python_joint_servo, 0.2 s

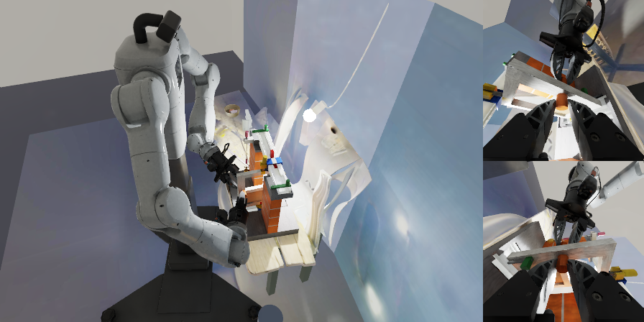R joints -74 -42 23 -60 -86 -42 -71, 273 -130 148, 12 99 -6, 18 4 98, 19. L joints 62 -52 17 -102 12 26 38, 259 -73 150, 66 -67 -33, -55 -14 -82, 19. Camera 272 -894 1058, -1 73 -69, 100 1 0
right.servo_j([-1.294, -0.725, 0.401, -1.051, -1.506, -0.733, -1.232])
right.gripper.move(0.019)
left.servo_j([1.085, -0.903, 0.295, -1.780, 0.215, 0.446, 0.661])
left.gripper.move(0.019)

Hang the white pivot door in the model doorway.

right.servo_j([-1.296, -0.722, 0.403, -1.062, -1.502, -0.734, -1.218])
right.gripper.move(0.032)
left.servo_j([1.080, -0.897, 0.301, -1.780, 0.225, 0.439, 0.662])
left.gripper.move(0.032)
